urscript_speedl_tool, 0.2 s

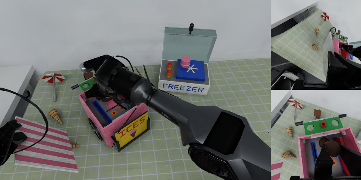R -118 459 401, -25 83 50, 90 1 43, 40. L -296 381 188, 3 72 69, 68 -53 51, 5. Camera 606, -3 75 66, 100 5 0

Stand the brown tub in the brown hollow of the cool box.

speedl(in_tool([-0.011, -0.007, 0.027, 0.00, 0.00, -0.03]), a=5) # right
rq_move(164) # right
speedl(in_tool([0.000, 0.000, 0.000, 0.00, 0.00, 0.00]), a=5) # left
rq_move(255) # left
